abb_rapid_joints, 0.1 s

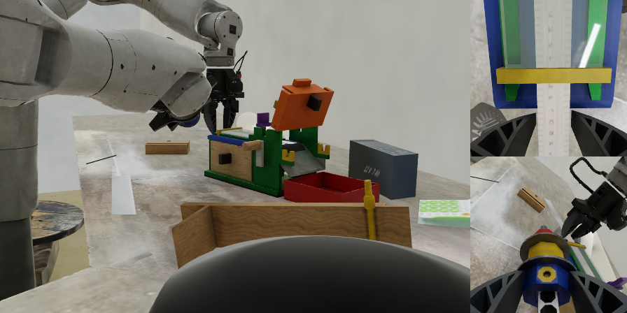R joints 47 3 -61 -131 35 -11 27, 343 -80 179, 33 89 -31, 80 -9 59, 36. L joints 142 75 -121 -74 -76 39 -56, 495 154 109, 0 0 -100, -95 -30 0, 41. Camera 49 -1060 294, 37 91 -19, 93 -37 0
T_ROB_R: MoveAbsJ [47.1,3.4,-61.0,-131.5,35.1,-10.7,27.3], vmax, fine, tool0;
T_ROB_R: g_MoveTo 35.8;
T_ROB_L: MoveAbsJ [142.4,74.8,-120.6,-74.5,-76.0,39.0,-56.3], vmax, fine, tool0;
T_ROB_L: g_MoveTo 40.9;

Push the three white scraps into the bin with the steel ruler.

T_ROB_R: g_MoveTo 22.5;
T_ROB_L: MoveAbsJ [140.6,74.4,-120.2,-74.8,-75.3,38.8,-58.2], vmax, fine, tool0;
T_ROB_L: g_MoveTo 42.0;
